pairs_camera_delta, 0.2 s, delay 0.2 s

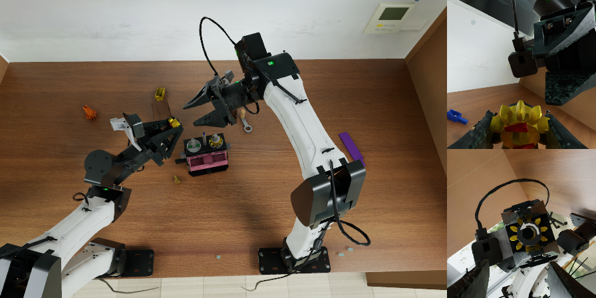R -69 -82 646, -90 32 31, 44 73 52, 44. L -118 -56 671, 77 -63 10, 53 55 -64, 38. Camera 878, 2 -43 -90

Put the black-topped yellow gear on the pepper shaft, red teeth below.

R: rotation rx=+0.0 ry=+0.0 rz=-0.1 grip=+1 | L: position x=+4 y=-3 z=-15 rotation rx=+1.7 ry=+1.6 rz=+1.4 grip=-38
